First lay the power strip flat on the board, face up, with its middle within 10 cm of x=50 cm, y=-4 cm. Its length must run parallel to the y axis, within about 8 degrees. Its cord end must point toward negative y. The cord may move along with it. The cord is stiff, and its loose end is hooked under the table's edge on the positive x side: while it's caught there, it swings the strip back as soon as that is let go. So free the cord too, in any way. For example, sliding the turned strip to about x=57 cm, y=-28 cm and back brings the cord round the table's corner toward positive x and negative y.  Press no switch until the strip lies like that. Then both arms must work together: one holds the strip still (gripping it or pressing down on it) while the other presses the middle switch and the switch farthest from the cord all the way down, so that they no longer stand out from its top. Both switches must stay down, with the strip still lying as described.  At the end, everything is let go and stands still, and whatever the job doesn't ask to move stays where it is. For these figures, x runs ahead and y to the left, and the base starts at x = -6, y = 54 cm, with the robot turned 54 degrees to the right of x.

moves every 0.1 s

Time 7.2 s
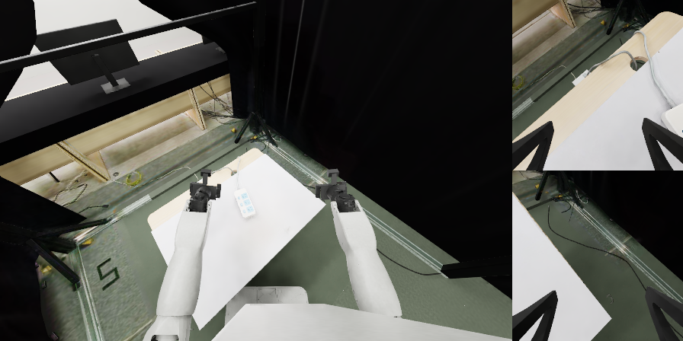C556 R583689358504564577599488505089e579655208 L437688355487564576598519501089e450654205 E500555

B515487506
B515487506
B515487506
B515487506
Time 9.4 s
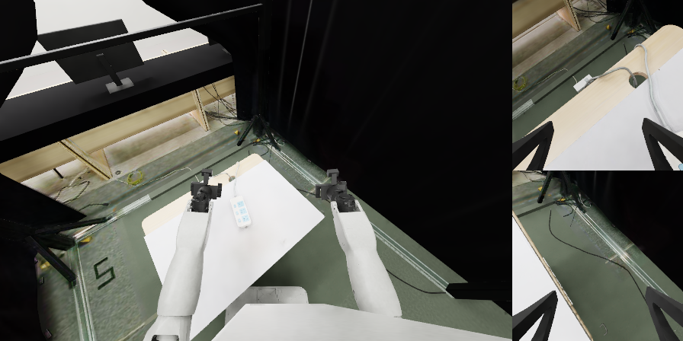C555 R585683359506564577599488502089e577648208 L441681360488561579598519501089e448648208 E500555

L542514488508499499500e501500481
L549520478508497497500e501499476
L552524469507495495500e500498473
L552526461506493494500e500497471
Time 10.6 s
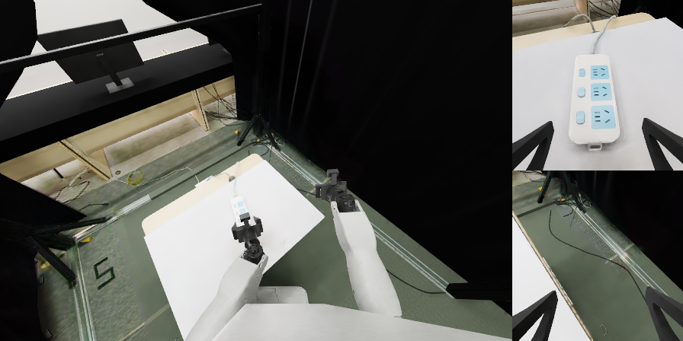C555 R585683359506564577599488502089e577648208 L484703322475554581595499530089e449645185 E500555

hold
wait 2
L497504503501499501500
L495508505
L494515508501498501500e520502502
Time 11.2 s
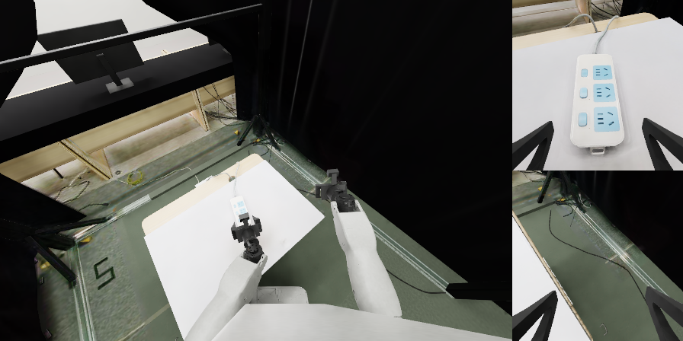C555 R585683359506564577599488502089e577648208 L482705323474552581595501531089e449645186 E500555

L493518510502497501500e526503503
L498521507501497500500
L508519503
L502515503
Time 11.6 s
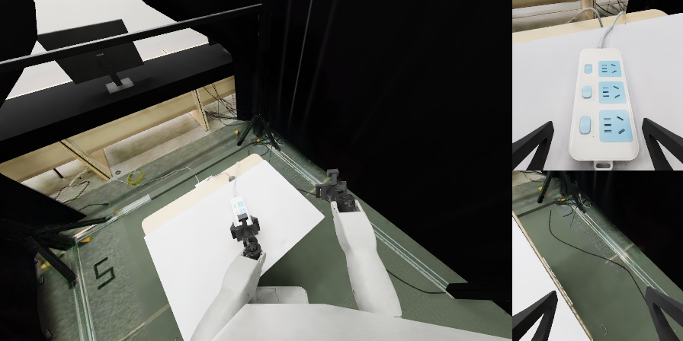C555 R585683359506564577599488502089e577648208 L481712325471551581594501534089e456646188 E500555

L500511504e515501502
L500509503e516500500
L500509500
L506509498
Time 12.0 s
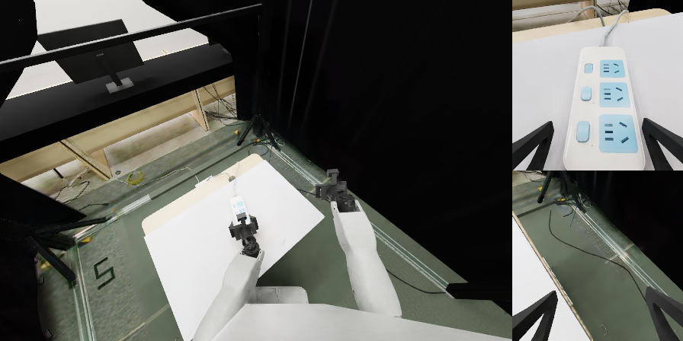C555 R585683359506564577599488502089e577648208 L479715327470551581594501534089e459646189 E500555

L502507500
L501506501
L501506501e508500501
L501504501501500500460e508500501
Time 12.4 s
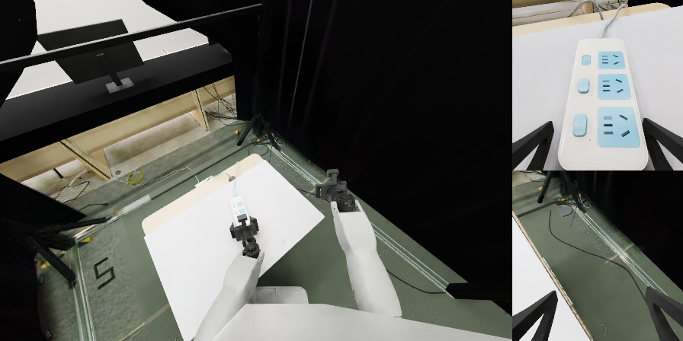C555 R585683359506564577599488502089e577648208 L479718327471551581594501533082e460647190 E500555

L503502500500499499460
L501501500500500500460
L501501499500500500460
L501501499500500500460
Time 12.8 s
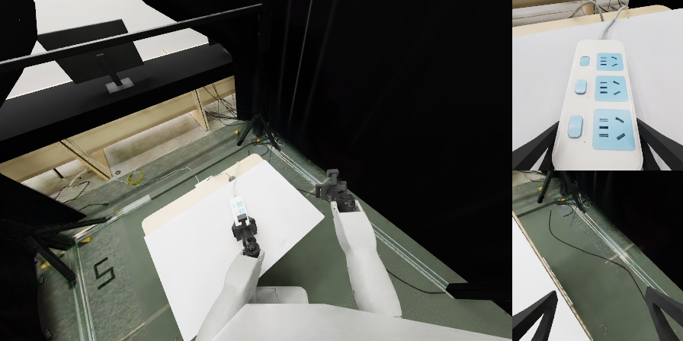C555 R585683359506564577599488502089e577648208 L479718327470550581594501534071e461647190 E500555

L501502499499500500460
hold
hold
L501501499
L501501499
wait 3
L502496501500501500490
L502492503500503500490
L501490508500508500490
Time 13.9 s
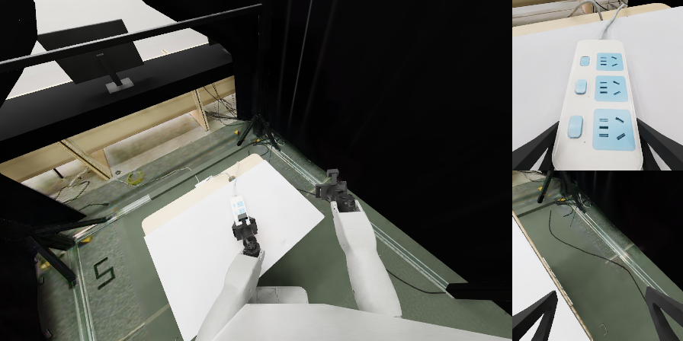C555 R585683359506564577599488502089e577648208 L480717328473552581595501531071e460647190 E500555

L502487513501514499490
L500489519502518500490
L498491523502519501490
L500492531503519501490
